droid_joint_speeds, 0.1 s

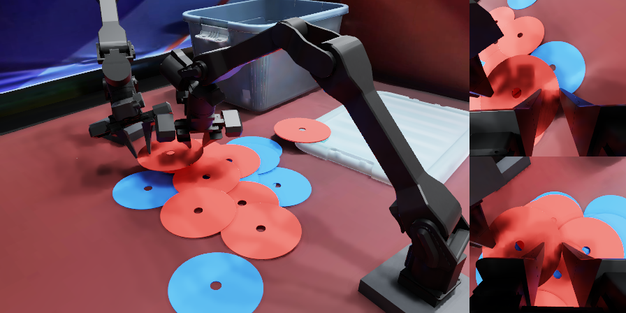R joints 12 133 105 -37 15 32, 4 116 71, 22 44 -87, 86 -52 -4, 26. L joints -40 66 24 -16 -10 9, -98 189 63, -10 -53 -84, -84 50 -22, 26. Camera -516 -527 499, 62 62 -49, 71 -71 0

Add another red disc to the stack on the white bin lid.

[-0.61, -0.34, -0.53, 0.30, -0.40, -0.59, 0.70, 1.49, 0.02, 0.08, 0.04, 0.74, 1.21, 0.70]
